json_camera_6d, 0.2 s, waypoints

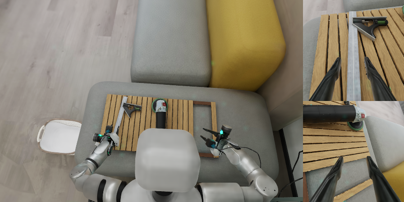R 246 152 953, -62 -35 70, 30 -93 -20, 34. L -196 140 1088, 18 -62 76, 98 20 -7, 36. Camera 1125, 2 -44 -90
{"right": {"position": [0.246, 0.152, 0.953], "rotation": [-0.723, -0.080, -0.686, 0.296, -0.934, -0.202], "gripper": 0.034}, "left": {"position": [-0.196, 0.140, 1.088], "rotation": [0.109, -0.759, -0.642, 0.978, 0.196, -0.066], "gripper": 0.036}}

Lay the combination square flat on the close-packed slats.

{"right": {"position": [0.246, 0.152, 0.953], "rotation": [-0.723, -0.081, -0.687, 0.296, -0.934, -0.202], "gripper": 0.034}, "left": {"position": [-0.201, 0.156, 1.065], "rotation": [0.108, -0.760, -0.641, 0.979, 0.194, -0.065], "gripper": 0.037}}
